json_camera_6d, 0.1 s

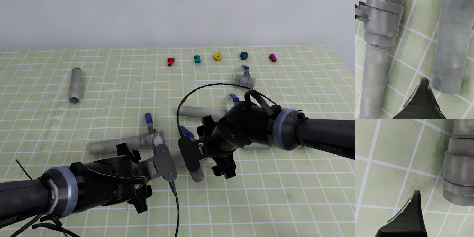R 82 88 579, -11 35 93, -34 -89 29, 69. L -96 135 546, -2 18 98, 35 92 -16, 54. Camera 551, -2 -62 -78
{"right": {"position": [0.082, 0.088, 0.579], "rotation": [-0.933, 0.287, -0.218, -0.342, -0.893, 0.291], "gripper": 0.069}, "left": {"position": [-0.096, 0.135, 0.546], "rotation": [0.938, -0.336, 0.085, 0.346, 0.924, -0.164], "gripper": 0.054}}

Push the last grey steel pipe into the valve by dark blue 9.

{"right": {"position": [0.085, 0.081, 0.571], "rotation": [-0.939, 0.271, -0.214, -0.325, -0.903, 0.281], "gripper": 0.070}, "left": {"position": [-0.097, 0.134, 0.543], "rotation": [0.941, -0.325, 0.093, 0.336, 0.928, -0.161], "gripper": 0.054}}
